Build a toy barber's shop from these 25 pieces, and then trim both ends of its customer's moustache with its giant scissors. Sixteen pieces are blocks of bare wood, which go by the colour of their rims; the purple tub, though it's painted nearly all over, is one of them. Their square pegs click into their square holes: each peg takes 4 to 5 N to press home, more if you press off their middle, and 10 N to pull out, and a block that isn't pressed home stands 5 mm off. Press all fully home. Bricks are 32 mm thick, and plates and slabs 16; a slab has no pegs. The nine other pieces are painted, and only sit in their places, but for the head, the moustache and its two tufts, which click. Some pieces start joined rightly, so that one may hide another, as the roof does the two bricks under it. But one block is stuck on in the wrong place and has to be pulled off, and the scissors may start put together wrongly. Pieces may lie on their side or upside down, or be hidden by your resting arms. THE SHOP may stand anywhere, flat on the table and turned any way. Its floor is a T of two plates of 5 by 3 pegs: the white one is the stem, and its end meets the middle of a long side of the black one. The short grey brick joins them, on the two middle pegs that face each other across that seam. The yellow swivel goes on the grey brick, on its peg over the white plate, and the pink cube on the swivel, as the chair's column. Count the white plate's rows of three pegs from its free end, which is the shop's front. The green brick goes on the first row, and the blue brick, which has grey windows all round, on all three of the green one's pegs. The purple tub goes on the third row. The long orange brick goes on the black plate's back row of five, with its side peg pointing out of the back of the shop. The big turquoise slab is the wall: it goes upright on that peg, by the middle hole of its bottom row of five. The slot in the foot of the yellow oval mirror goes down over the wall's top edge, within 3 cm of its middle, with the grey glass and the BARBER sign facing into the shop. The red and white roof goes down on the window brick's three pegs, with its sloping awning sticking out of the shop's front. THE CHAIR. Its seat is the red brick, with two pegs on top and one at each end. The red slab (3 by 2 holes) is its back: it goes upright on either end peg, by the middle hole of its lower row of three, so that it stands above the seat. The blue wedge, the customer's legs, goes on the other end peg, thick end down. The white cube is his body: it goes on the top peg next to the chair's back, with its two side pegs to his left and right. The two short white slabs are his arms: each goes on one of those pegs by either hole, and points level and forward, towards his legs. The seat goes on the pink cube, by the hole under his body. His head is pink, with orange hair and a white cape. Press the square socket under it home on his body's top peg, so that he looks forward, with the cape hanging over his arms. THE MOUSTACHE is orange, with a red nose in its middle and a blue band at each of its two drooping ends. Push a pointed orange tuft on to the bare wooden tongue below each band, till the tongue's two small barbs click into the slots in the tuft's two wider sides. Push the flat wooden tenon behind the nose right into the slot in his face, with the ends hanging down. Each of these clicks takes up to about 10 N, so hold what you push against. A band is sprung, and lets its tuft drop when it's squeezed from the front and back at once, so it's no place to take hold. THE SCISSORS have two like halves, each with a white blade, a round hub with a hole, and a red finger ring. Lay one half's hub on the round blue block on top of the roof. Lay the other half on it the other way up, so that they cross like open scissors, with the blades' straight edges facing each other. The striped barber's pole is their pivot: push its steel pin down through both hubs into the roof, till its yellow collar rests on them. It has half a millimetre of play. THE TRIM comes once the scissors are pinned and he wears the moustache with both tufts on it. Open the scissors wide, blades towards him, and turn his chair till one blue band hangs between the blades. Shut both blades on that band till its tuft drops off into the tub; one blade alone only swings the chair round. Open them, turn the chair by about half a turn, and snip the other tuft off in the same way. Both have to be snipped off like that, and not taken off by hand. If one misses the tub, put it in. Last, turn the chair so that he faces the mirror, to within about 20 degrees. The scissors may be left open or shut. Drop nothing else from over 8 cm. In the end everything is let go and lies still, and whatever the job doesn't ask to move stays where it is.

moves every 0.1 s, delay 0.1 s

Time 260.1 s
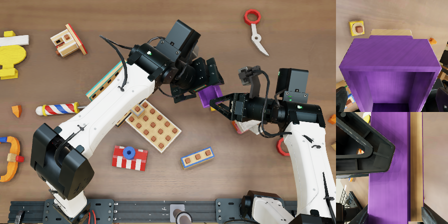C572 R533677314420549535559575530041 L530674323565576502575436517087

L503506504
L500503504
L499501504
L498500504
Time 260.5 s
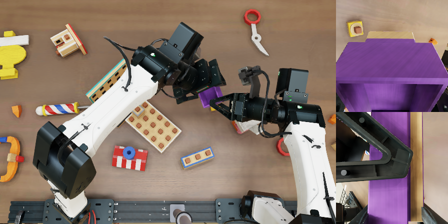C572 R533677314420549535559575530041 L532676323565576502575436517087

L498500503
L498500503
L498500503
L498500503
L498500503
L498500503
L498500503
L498500503
L498500502
L499499502
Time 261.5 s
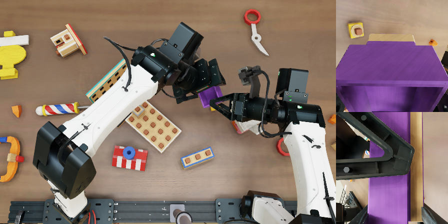C572 R533677314420549535559575530041 L532676323564577503575436517087

L499499501
L499499501
hold
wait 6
L500498501500500500460
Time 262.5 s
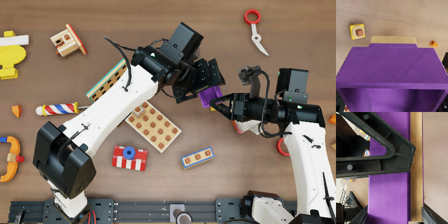C572 R533677314420549535559575530041 L531676324564577503576437517087

L500498500500500500460
L500498500500500500467
L499499500500500500484
L499499500500500500484
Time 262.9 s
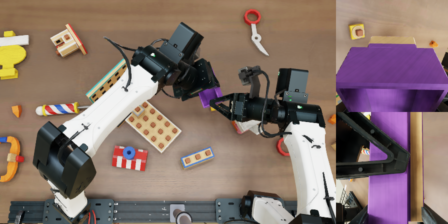C572 R533677314420549535559575530041 L531676324564577503576437517052

L499499500500500500484
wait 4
R500499501500500500525 L500499500
R500499500500500500525 L500500500
R500499500500500500518
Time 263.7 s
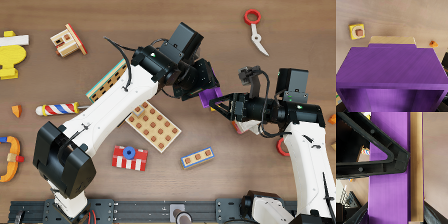C572 R533677314420549535559575530055 L531676324564577503576437517052

hold
R508495498
R516491496499501500500
R523486493
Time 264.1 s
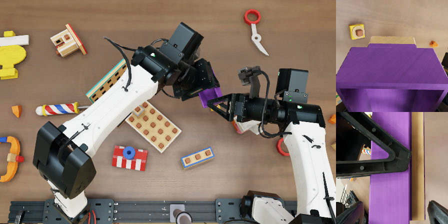C572 R533677314420549534559575530065 L531676324564577503576437517052

R526483491
R522482488
R518481485498497500500
R513478485498497501500 L492499497498504502490
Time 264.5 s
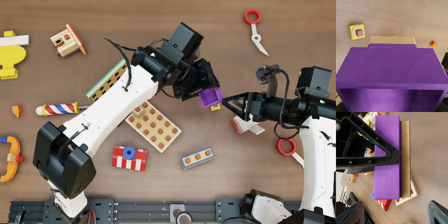C572 R541672313421549538560574529065 L531676324564577503576437517052

R509476486498497501500 L483498494496508504490
R506477488497497501500 L475503492498512509490
R504480490496498502500 L470508494500514512490
R503488491496498502500 L467516491500517515490
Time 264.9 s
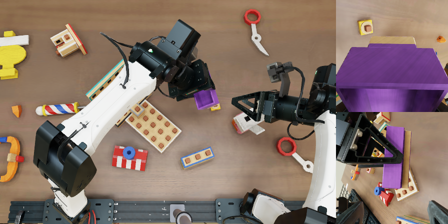C572 R545664311422549538561573532065 L528676322561580499579440515052

R501495493496499502500 L466520488500520517490
R500498495496499502500 L465520487499521517490
R500498497497500502500 L464519486499522517490
R501498498497500502500 L463518486499522517490
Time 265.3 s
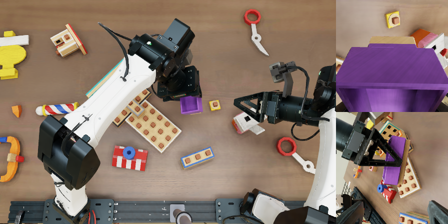C572 R546662309421549536560573532065 L519682319546588489589454499052

R501498498497500501500 L462517486499522517490
R501499498497500501500 L461520484498523517490
R501499499 L460523483497523518490
R501498499 L463524483497523518490
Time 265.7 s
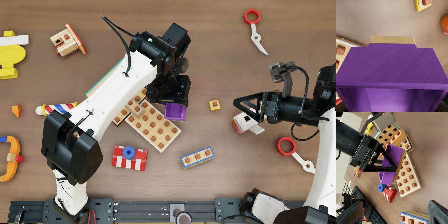C572 R546662309421549536560573532065 L509687316529594482592468480052

R501498499 L465525482497523518490
R501498499 L465524484498523518490
R501499499 L464522486498522518490
R501499499 L467520487498521517490
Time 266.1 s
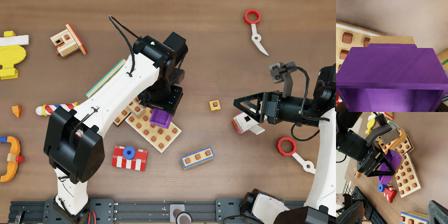C572 R546662309421549536560573532065 L501693313513597478591480464052

L470518488499520516490
L478513490498515512490
L484513492498512510490
L489513495499510507490
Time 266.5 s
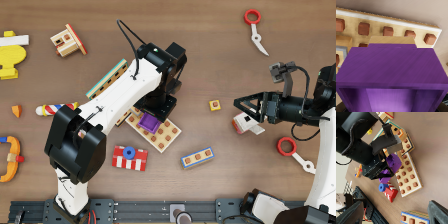C572 R546661309420549535559574531065 L493699310495597478585492448052

L490516494498509507490
L492514494498508506490
L495512496498506505490
L496511496498506504490
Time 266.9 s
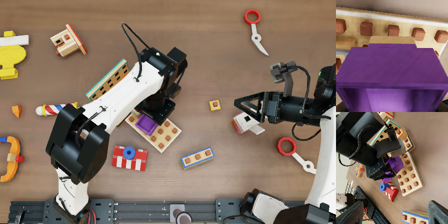C572 R546661309420549535559575530065 L492703310490597479581496442052

L497512496498505504490
L497512495498505504490
L497512495498505504490
L497509495498504504490
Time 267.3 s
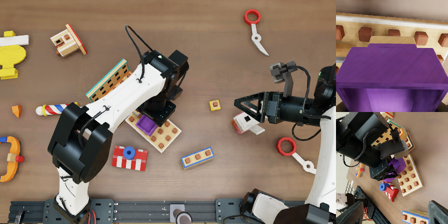C572 R546661309420549535559575530065 L492705310489597480580497440052

L496506496498503503490
L496504496497502503490
L496503495497502503490
L495502494497502503490
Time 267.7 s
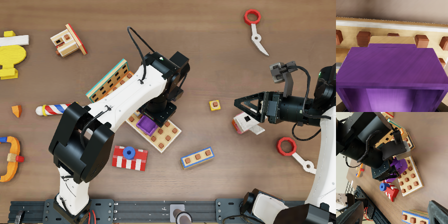C572 R546661309420549535559575530065 L492707310488598481578498438052

L495502494497501503490
L495502494497501503490
L495502494497501503490
L495502494497501503490
L495502494497501503490
L496501495497501503490
L496501495497501503490
L497501496498501503490
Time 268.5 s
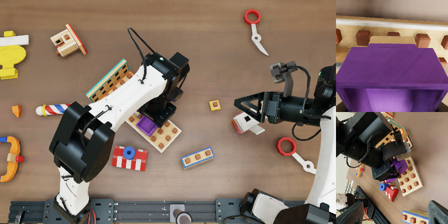C572 R546661309420549535559575530065 L492707310487597481578498438052

L498499497
L499499497
L499499497
L499499498
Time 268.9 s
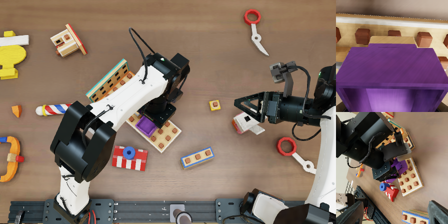C572 R546661309420549535559575530065 L491708309486597480578499437052

L498499498
L498499498
L498499498
L498499498
L498499498
L499499498
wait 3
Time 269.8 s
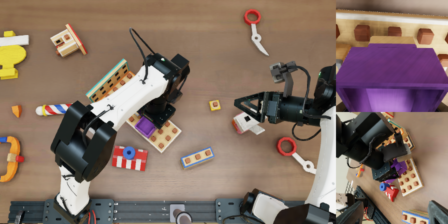C572 R546661309420549535559575530065 L491708309485597479578499437052

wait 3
L501501501
L501503501501502500490
L502505502
L502507502501503500490
L502509503
L502509504502503499490
